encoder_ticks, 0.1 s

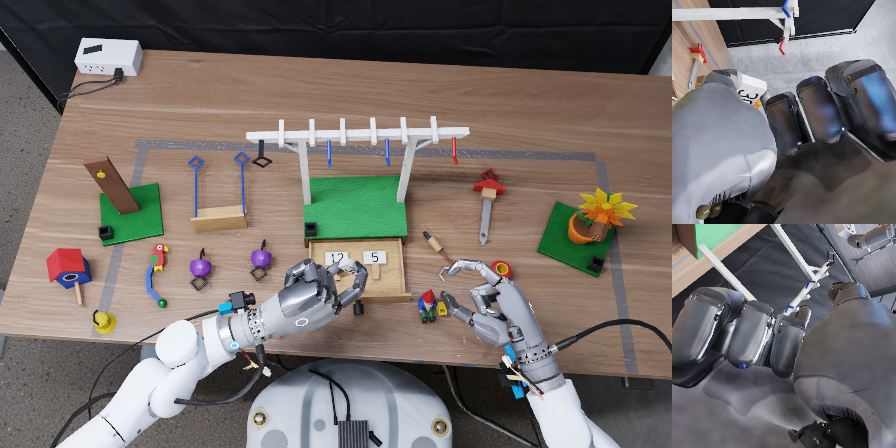R joints -96 -44 -3 -109 -1 41 -17, 364 -140 227, 28 95 -11, -96 28 -9, 27, tips -46 -148 234, -43 -182 235, -20 -146 137, 1 -146 132, 19 -154 122. L joints 77 53 23 -120 123 16 40, 392 30 214, 89 -39 -23, -16 -74 65, 25, tips -33 153 231, -34 189 234, -8 146 136, 12 148 131, 31 153 121. Camera 26 25 1133, 43 2 -90, 5 -100 0
950,1553,2010,803,2039,2514,1860,27,-46,-148,234,-43,-182,235,-20,-146,137,1,-146,132,19,-154,122,2920,2656,2308,678,3453,2232,2501,25,-33,153,231,-34,189,234,-8,146,136,12,148,131,31,153,121

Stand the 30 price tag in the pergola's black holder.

1031,1637,1920,879,1987,2578,1831,26,-46,-148,234,-43,-182,235,-20,-146,137,1,-146,132,19,-154,122,2899,2648,2309,707,3487,2278,2561,0,-33,153,232,-34,189,234,-8,146,136,12,148,131,31,153,121
